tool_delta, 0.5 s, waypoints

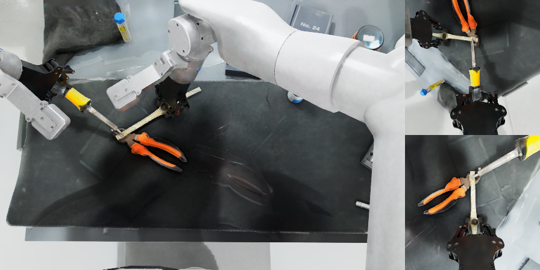R -82 838 267, -29 94 -20, -57 0 82, 24. L -280 767 281, 31 94 12, -66 31 -69, 19. Camera 858, -1 97 24, 100 1 0

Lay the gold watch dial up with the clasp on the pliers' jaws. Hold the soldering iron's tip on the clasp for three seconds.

R500500500500500500476 L498500501500500500481
